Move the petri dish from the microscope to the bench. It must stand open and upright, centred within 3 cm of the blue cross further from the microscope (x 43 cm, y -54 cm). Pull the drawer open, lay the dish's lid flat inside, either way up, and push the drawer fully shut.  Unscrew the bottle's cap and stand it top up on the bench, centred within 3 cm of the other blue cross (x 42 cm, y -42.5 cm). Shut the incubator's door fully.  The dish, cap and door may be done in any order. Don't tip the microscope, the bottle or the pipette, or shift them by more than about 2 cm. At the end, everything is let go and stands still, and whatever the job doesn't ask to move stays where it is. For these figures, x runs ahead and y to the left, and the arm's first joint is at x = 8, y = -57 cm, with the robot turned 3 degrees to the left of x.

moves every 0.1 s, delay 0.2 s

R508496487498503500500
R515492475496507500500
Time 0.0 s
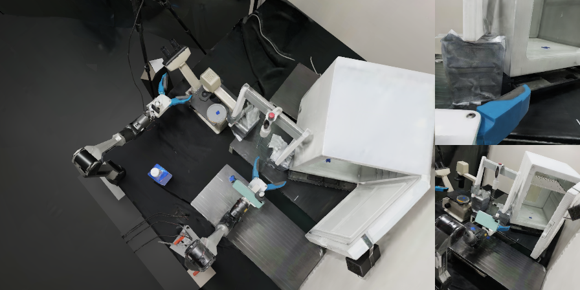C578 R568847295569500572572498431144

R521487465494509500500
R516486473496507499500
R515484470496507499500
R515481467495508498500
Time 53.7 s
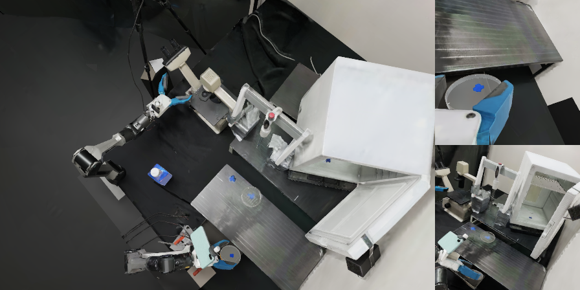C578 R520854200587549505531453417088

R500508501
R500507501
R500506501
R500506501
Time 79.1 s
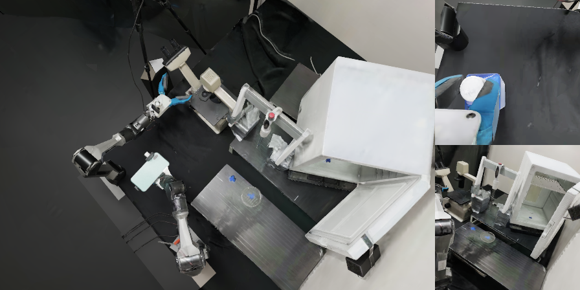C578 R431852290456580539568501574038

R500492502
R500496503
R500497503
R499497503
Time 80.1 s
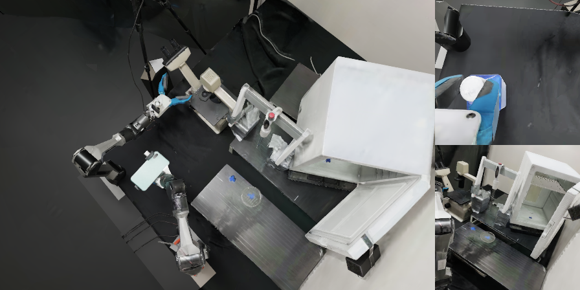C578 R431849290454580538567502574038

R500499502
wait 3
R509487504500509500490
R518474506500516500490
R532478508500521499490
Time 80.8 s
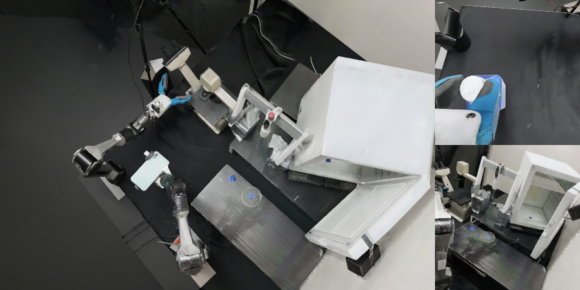C578 R431849291454580539567502574038

R543488507499521498490
R543499503498518498490
R544504501497518498490
R545505499498518499490
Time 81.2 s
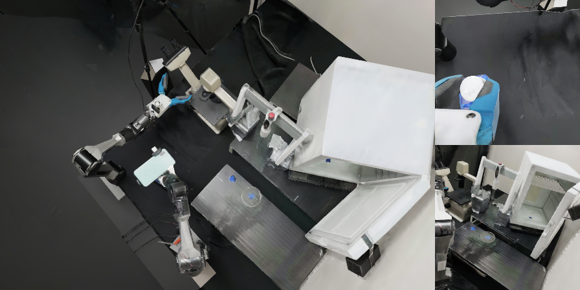C578 R440842295463579548580501560038

R542506497498517499490
R544506496498518499490
R545506495498518499490
R542505494498517499490
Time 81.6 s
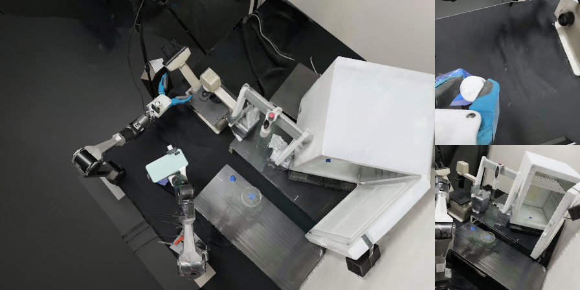C578 R451843298472580554589501545038

R544505492498518499490
R545506491498518499490
R542506490498517499490
R543506488498518500490
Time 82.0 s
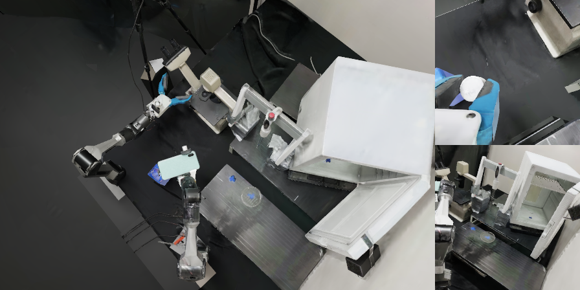C578 R466843298484580558597501526038

R544505486499519500490
R540505486499517500490
R541505485499517499490
R543505483499518499490
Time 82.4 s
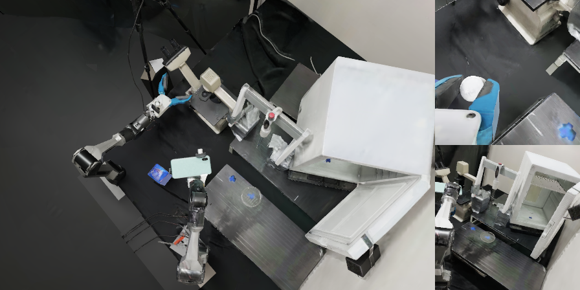C578 R478844297494580560600501509038

R540505483499517499490
R541505481499518500490
R541505479500519500490
R538505479500517500490
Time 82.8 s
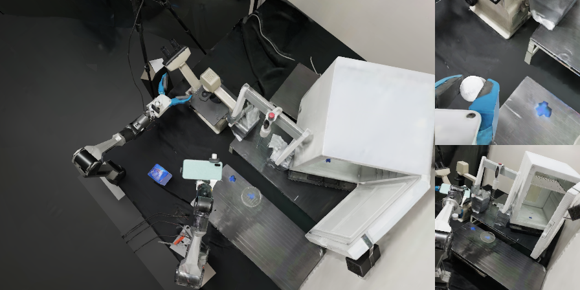C578 R493844294507579561599501488038

R538508478500517499490
R539510478499518500490
R535510479499516500490
R530514483498513500490
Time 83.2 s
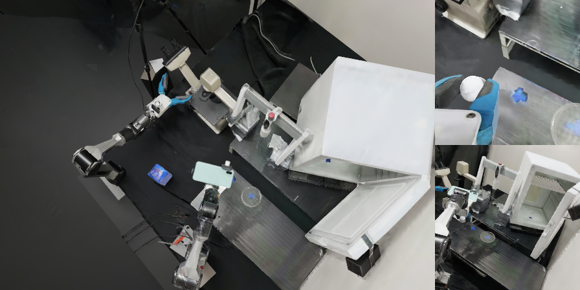C578 R505845290518578560595501470038

R524517487498510500490
R519519489498508500490
R513516490497506500490
R510515491497504501490
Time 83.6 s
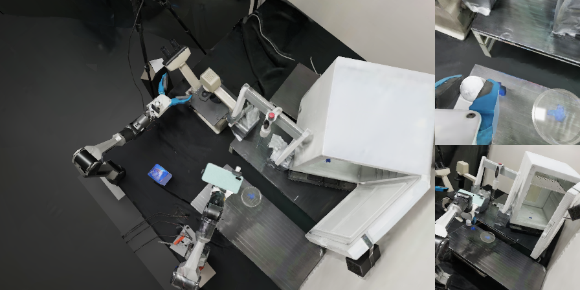C578 R514848287525578558591501458038

R509515491497504501490
R508516492497503501490
R505517492496503501490
R505517493496502501490
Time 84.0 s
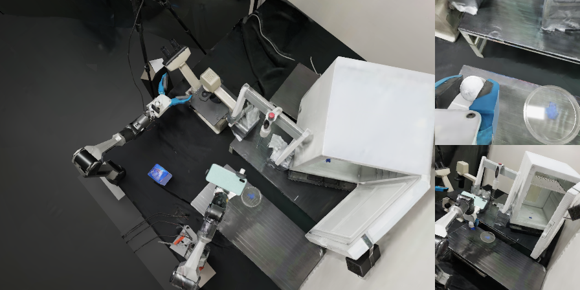C578 R518850285529577556588501453038

R504517493496503502490
R506517492496503501490
R503515493496502501490
R501513493497501501490
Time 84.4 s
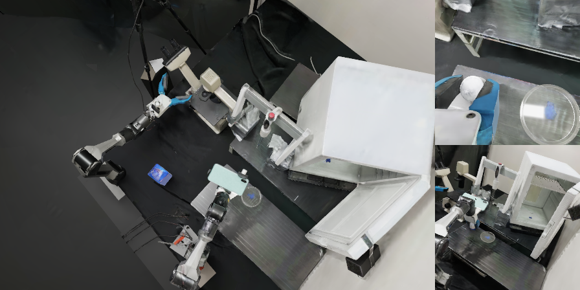C578 R520853285530578555587501452038

R501511493497501501490
R500510492496501501490
R499509493497501501490
R498509493497501501490
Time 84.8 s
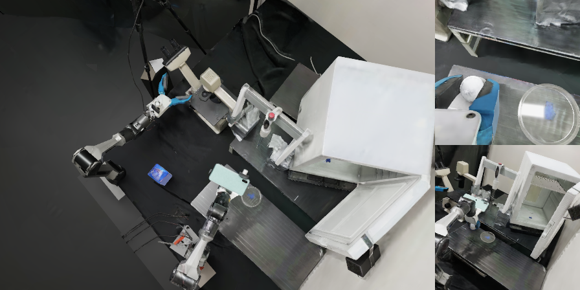C578 R521854285530578555587501451038

R498509493497500501490
R499506495
R499503496
R499503496
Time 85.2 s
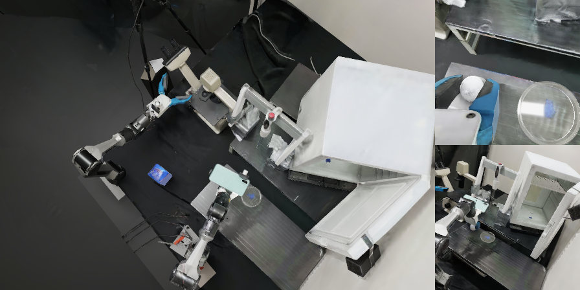C578 R521855284530579554587501450038

R499503496
R499503497
R499503497
R499503497
R499503497
R499503497
R499503497
R499503497
R499502498
R499502498
R499502498499501500524
R500501499499500500524
R500501499499500500516
R498501501
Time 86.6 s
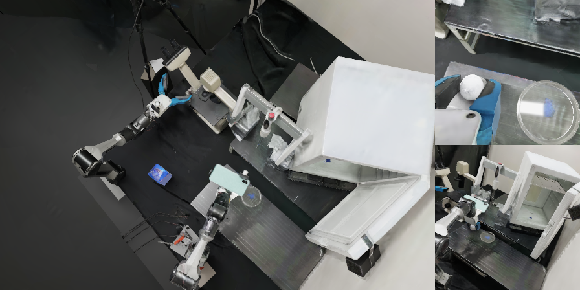C578 R521855284530579553586500450052

R497501502
R497501502
R497501502
R497478496503499499500
R497454491507499497500
R513456486508502496490
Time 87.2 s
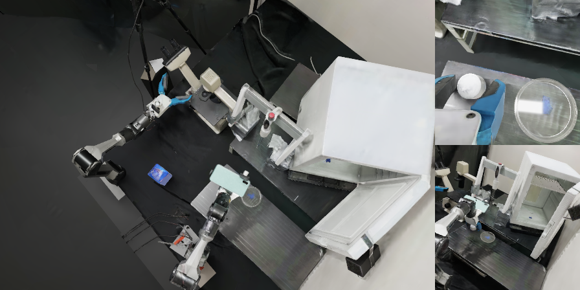C578 R522855283531579552586500449061

R531460488512506496490
R544470490513508496494
R536475496511506496500
R536477495511506494491
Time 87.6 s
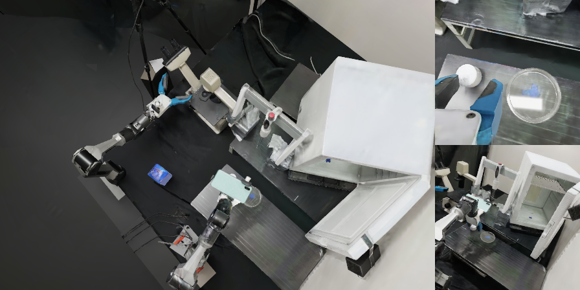C578 R524850276530580552585502447052

R541477492512508493491
R548478488513510492495
R541477492511509492500
R541475490511509491491
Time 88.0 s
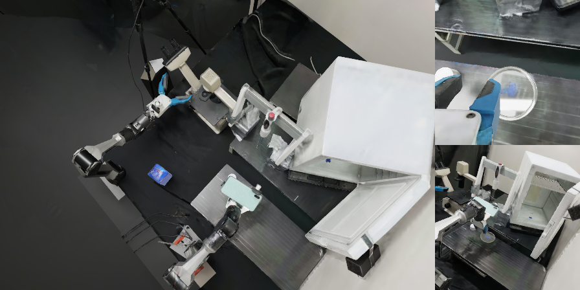C578 R533850271533578553581505442043

R543474486511510490491
R548474481511511489500
R541474485510510490500
R541473483509510489493
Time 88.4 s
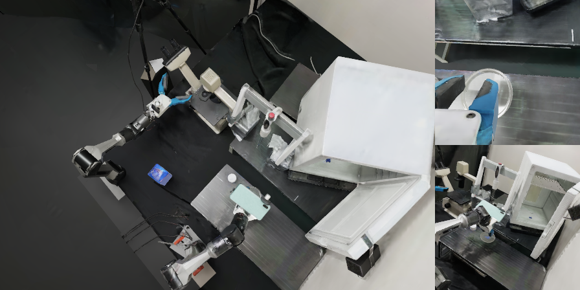C578 R543850265538575555576508436034

R542472478509511488493
R547472472508513487500
R540473478507511488500
R539473476506512488492
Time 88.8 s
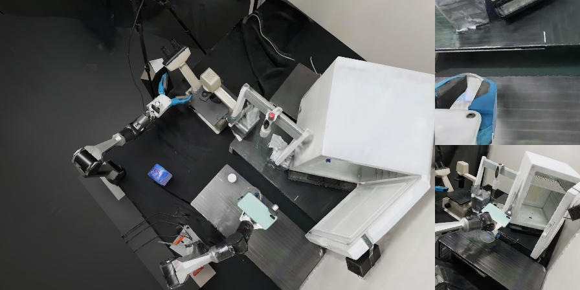C578 R552849259545570555571509430028

R539473471506513487492
R543473464506514487500
R537473470505512487500
R535472469504512487494
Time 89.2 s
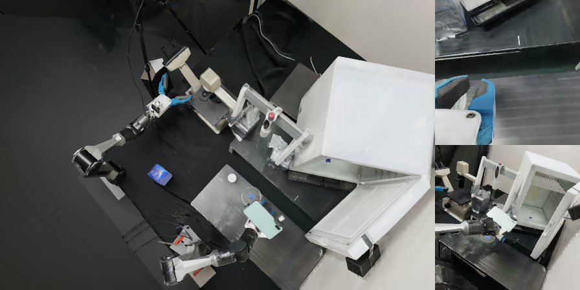C578 R559847253552567553566509425020

R535473464504514487494
R538472457504515486500
R533473464503513487500
R531473462502513487494
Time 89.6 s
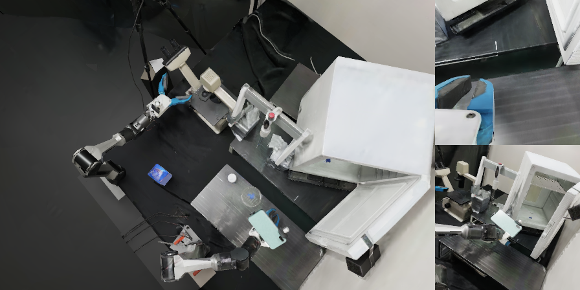C578 R566846244560562550559508419015

R530473458501514487494
R531473451501516487500
R527474459501514488500
R528474459500513488500
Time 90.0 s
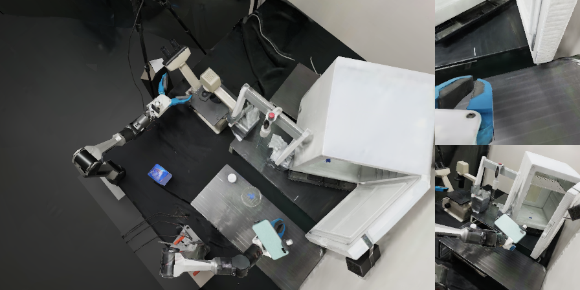C578 R574844233570556544550507413008

R529475456500513488500
R532476450499515488500
R528480457499513490500
R532484459500512492500
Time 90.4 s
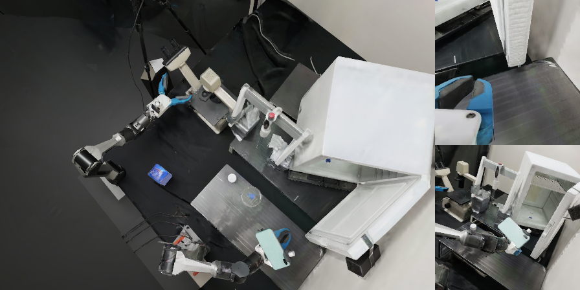C578 R580841223577551538542504409008

R537485459500511493500
R543484456500511493500
R537480460499510492500
R541479468498508492500
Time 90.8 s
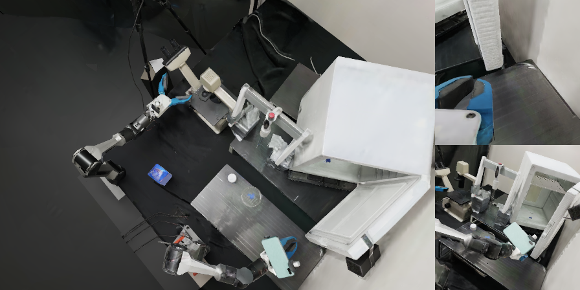C578 R587841214581549533536505407008

R546480475498505492500
R550481477499504492500
R540481480499504493500
R534481488499503494500
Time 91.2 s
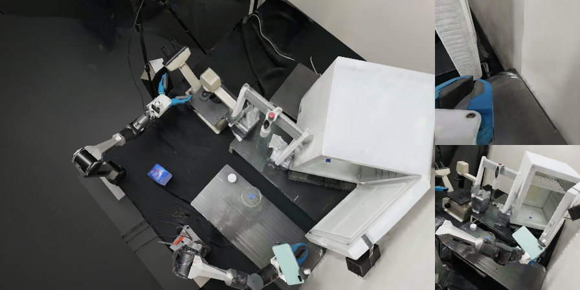C578 R596841209582547531534504406008

R530480493498502494500
R528481497498501494500
R525482497498501495500
R522482499499501495500
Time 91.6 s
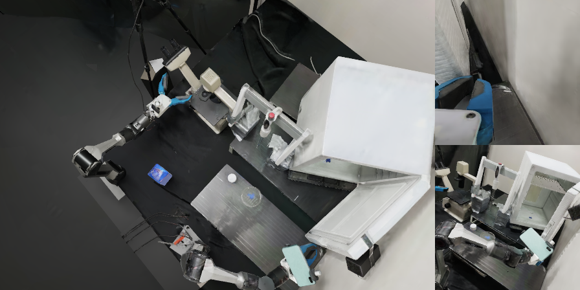C578 R607841209582546534536504407008

R519482499499501495500
R516483497499501495500
R516483496499501495500
R515482497499501495500
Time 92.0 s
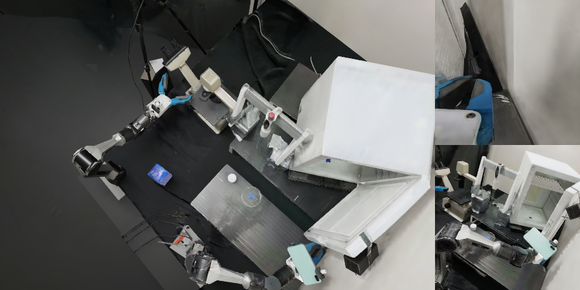C578 R612841210582545536538503408008

R515482498499501495500
R513482497499502495500
R511482495499503495500
R509482494499503495500
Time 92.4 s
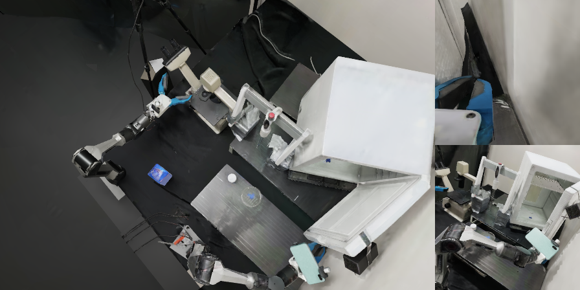C578 R614841212581545537540503409008

R508482492499503495500
R508482491499504495500
R508482491499504495500
R507484492499503496500
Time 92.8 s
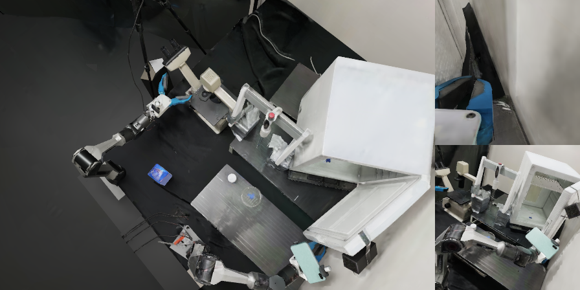C578 R615841213581545538541503409008

R506486493500503497500
R504490494500503498500
R502496495
R500498497
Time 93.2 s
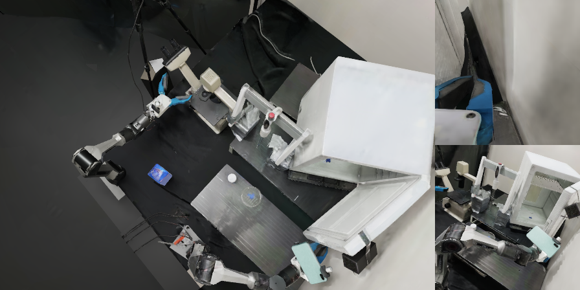C578 R616838212582543537540501408008

R499498499
hold
hold
hold
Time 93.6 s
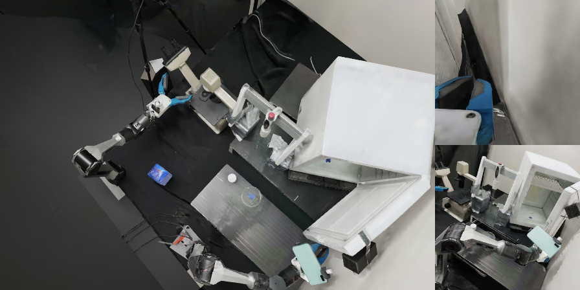C578 R617837211583542535538501408008

R499502500
hold
R491501512499497500500
R482501525499495500500
R475502535499494500500
R473503540500493500500
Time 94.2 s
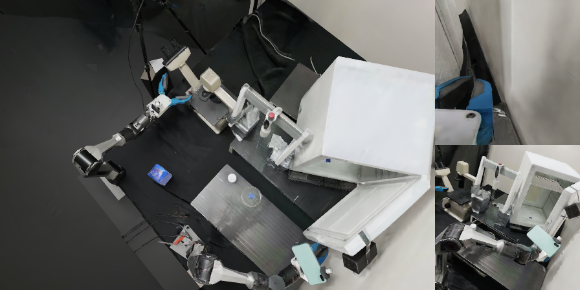C578 R616836212583542536539501408008

R473504543500492501500
R473504543500492501500
R475503543500493501500
R477504543500493501500
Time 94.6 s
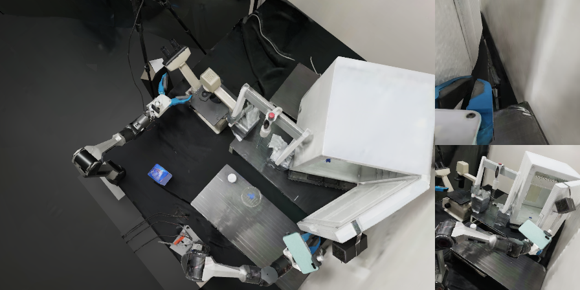C578 R607836224581542541545500411008

R478504543500494501500
R480505543500494501500
R482505544500494501500
R484505541500494501500
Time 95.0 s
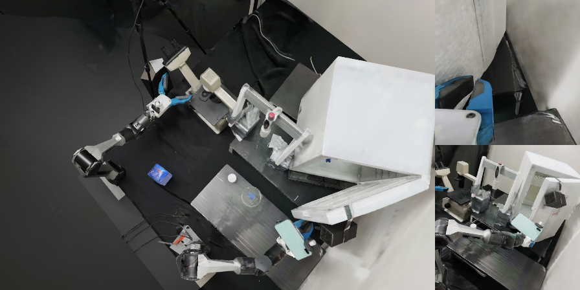C578 R601835236578542546551499414008

R485506542500494502500
R486506543500493502500
R489506536500494502500
R491505536500495501500
